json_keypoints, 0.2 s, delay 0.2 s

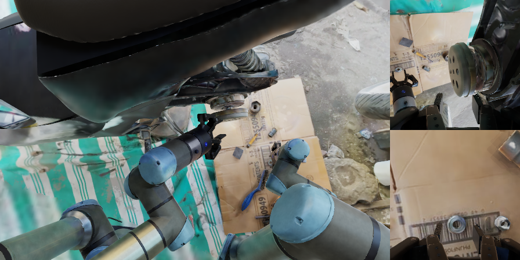R 406 -308 58, -5 -3 -100, -100 -7 5, 46. L 448 -35 427, 50 -49 -71, 86 29 41, 44. Camera 270 24 1219, 20 2 -98, 11 -99 0
{"right": {"points": [411.9, -304.9, 177.6, 439.5, -305.9, 56.2, 373.4, -310.5, 59.4]}, "left": {"points": [388.1, 23.7, 512.6, 476.1, -25.5, 440.1, 420.5, -44.2, 413.8]}}

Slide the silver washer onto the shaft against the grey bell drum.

{"right": {"points": [406.3, -304.3, 179.6, 436.1, -308.0, 58.8, 370.4, -313.6, 60.8]}, "left": {"points": [388.0, 23.7, 512.6, 475.8, -25.6, 439.9, 420.6, -44.2, 413.8]}}
